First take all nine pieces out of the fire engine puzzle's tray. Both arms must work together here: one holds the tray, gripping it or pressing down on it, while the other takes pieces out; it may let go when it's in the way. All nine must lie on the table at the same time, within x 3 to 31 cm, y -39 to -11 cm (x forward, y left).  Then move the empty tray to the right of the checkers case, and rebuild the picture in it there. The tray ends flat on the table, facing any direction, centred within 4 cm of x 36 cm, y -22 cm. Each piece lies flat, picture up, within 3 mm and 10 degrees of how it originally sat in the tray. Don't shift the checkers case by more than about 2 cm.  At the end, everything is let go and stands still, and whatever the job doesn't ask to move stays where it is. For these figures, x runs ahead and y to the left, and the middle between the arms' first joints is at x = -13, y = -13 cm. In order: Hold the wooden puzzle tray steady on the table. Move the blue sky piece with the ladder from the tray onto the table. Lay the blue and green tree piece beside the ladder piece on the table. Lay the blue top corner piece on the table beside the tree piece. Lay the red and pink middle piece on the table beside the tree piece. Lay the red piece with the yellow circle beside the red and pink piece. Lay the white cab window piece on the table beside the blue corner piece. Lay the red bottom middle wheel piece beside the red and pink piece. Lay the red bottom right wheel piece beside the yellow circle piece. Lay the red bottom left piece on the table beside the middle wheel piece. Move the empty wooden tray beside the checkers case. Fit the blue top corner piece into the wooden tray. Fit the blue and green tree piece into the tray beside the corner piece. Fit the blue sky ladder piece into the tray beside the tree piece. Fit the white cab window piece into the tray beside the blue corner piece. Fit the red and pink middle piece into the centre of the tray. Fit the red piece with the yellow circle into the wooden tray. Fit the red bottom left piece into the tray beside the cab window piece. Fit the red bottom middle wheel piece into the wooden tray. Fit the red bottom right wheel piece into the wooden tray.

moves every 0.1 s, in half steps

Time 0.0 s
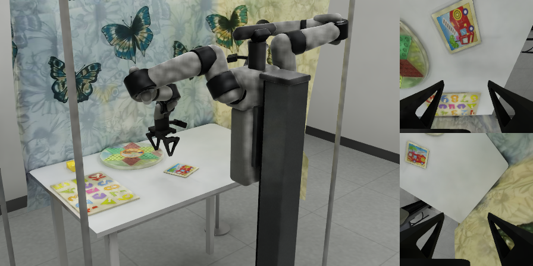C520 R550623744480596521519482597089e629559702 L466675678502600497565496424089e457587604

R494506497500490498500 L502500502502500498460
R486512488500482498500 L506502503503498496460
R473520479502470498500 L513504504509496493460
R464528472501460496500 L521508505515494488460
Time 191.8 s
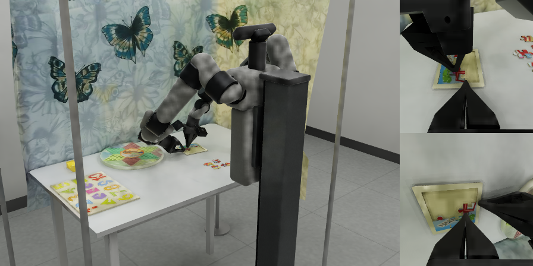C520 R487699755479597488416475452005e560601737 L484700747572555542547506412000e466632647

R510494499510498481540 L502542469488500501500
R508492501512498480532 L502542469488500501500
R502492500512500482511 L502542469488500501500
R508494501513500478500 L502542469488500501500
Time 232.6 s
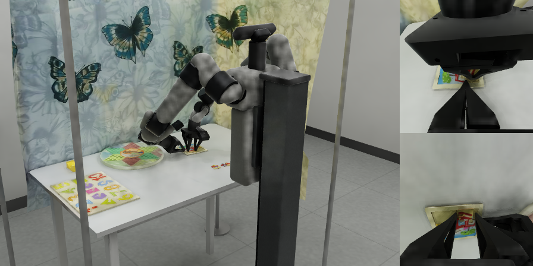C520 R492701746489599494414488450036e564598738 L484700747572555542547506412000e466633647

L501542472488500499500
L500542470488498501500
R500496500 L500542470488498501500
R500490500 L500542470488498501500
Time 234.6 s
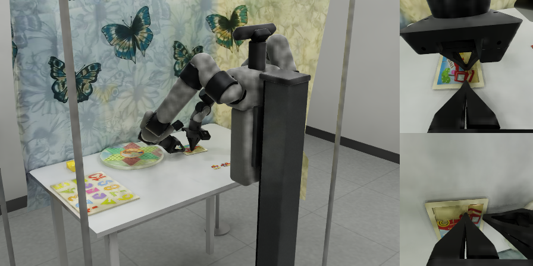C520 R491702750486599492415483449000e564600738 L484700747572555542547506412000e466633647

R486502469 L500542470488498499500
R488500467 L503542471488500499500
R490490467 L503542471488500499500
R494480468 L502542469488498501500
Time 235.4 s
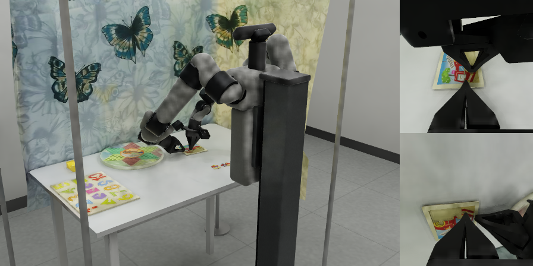C520 R490699746483598490416480450000e566598738 L484700747572555542547506412000e466633647

R523494505510502481540 L503542471488498499500
R512494501508500485532 L501542472488498499500
R504492498508498487512 L501542472488498499500
R512496497512498480500 L501542472488498499500
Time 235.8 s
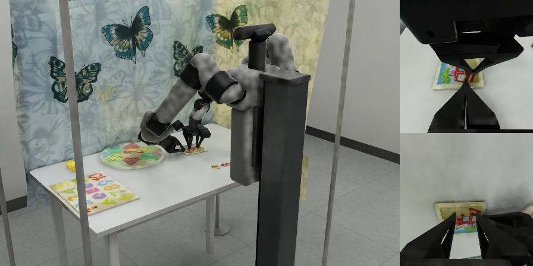C520 R494698748495600498414495449040e565596738 L484700747572555542547506412000e466633647

R508496497508498485500 L501542472488498499500
R500496496 L501542472488498499500
L501542472488498501500
R504498500 L501542472488498499500
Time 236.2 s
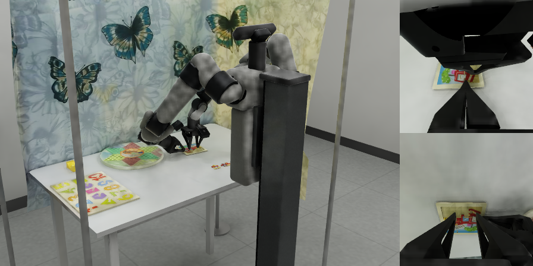C520 R494698747499600500414499448040e563595737 L484700747572555542547506412000e466633647

R506500499 L501542472488498499500
R504500500 L503542471488498501500
R504500500 L503542471488498501500
R504500500 L501542472488498499500
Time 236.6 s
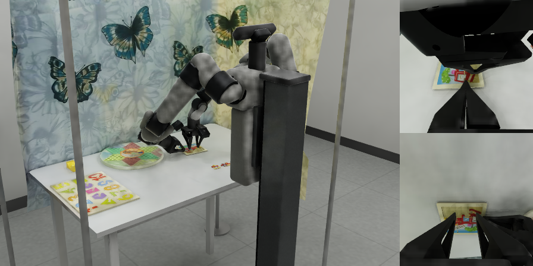C520 R494698747499600500414499449040e563595737 L484700747572555542547506412000e466633647

L503542471488498499500
L501542472488498501500
L501542472488498501500
R516498486 L501542472488498501500
R531494470 L501542472488498499500
R543496456500502500500 L501542472488498499500
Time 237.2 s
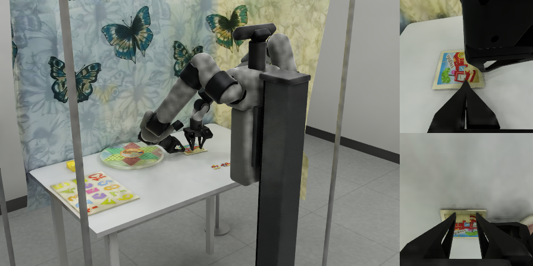C520 R497697743500600499415500448040e565593738 L484700747572555542547506412000e466633647

R549496460 L501542472488498501500
R549498460 L501542472488498501500
R549498458 L501542472488498501500
R547498456500504502500 L501542472488498501500
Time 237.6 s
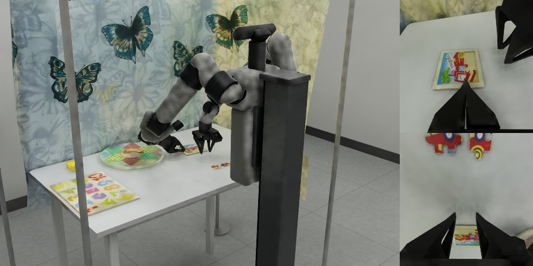C520 R507697734501600500414501449040e573589738 L484700747572555542547506412000e466633647

R545498454 L501542472488498501500
R545500458 L501542472488498499500
R545498456 L501542472488498499500
R545500456 L501542472488498501500
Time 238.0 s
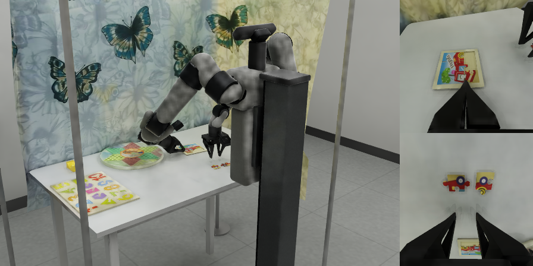C520 R519698722501600499413501450040e580586737 L484700747572555542547506412000e466633647

R522498479 L501542472488498501500
R516498486 L501542472488498501500
R518498482502502504500 L501542472488498501500
R525502473 L501542472488498501500
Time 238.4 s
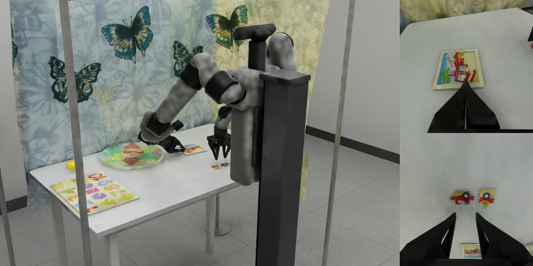C520 R524698717501600500413501451040e584584737 L484700747572555542547506412000e466633647

R517502478 L501542472488498499500
R512500486 L501542472488498499500
R510500487 L501542472488498501500
R503498494 L501542472488498501500
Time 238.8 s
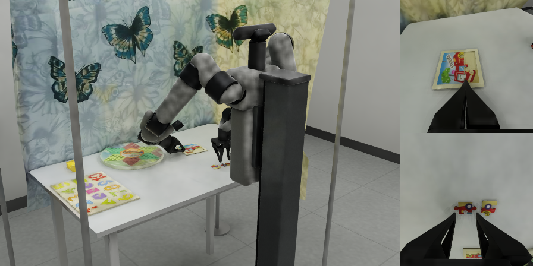C520 R528699713502600499413501451040e585584736 L484700747572555542547506412000e466633647

R500500498 L503542471488498501500
R501502496 L501542472488498501500
R505504493 L501542472488498499500
R505504489 L501542472488498501500
